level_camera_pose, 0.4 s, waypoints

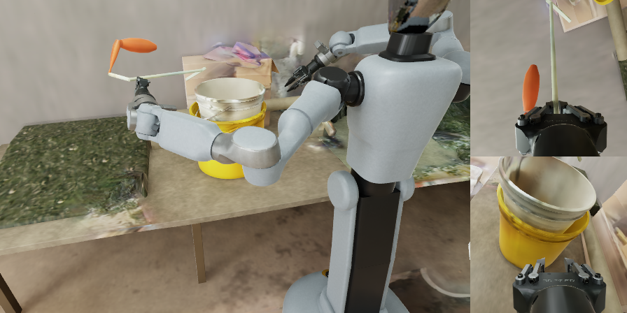R 243 474 1424, -73 68 8, -21 -33 92, 36. L -343 319 1067, -33 -13 94, -31 95 2, 11. Camera 809, -1 51 86, 100 1 0
R561619606427568508479467592036 L414580517467487594469595502011

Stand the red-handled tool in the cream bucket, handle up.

L418568520486478596446583511000
